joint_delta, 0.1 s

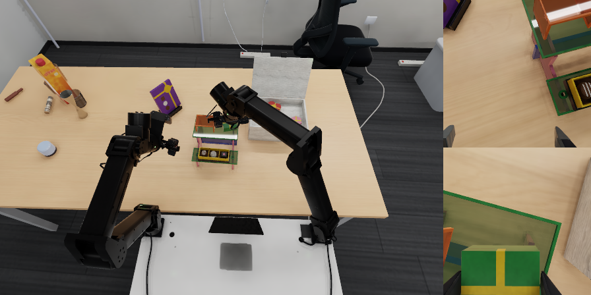R joints 48 127 126 -65 16 30, 389 35 140, 41 9 -91, 21 -98 -1, 54. L joints -3 53 54 -49 10 12, 263 259 192, 61 -20 -76, -32 -95 -1, 70. Camera -189 31 905, 51 3 -86, 4 -100 -2

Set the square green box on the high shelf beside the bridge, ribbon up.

R506505507499510508490 L500500500500500500501
